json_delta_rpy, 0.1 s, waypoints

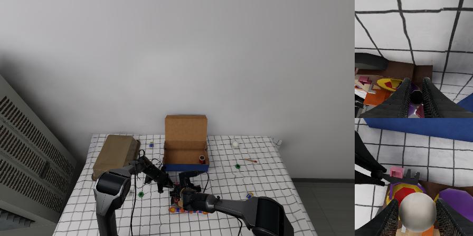R 245 19 96, 50 7 -87, 17 -99 1, 38. L 282 87 42, -13 -60 -79, 99 -3 -14, 13. Camera -67 48 936, 69 1 -73, 1 -100 0

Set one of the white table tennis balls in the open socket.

{"right": {"position": {"x": -10.4, "y": 7.9, "z": 1.0}, "rotation": {"roll": 0.4, "pitch": 0.0, "yaw": 2.6}, "grip": 0.34}, "left": {"position": {"x": -0.3, "y": 0.1, "z": -0.2}, "rotation": {"roll": 0.3, "pitch": -0.4, "yaw": 0.3}, "grip": 0.07}}
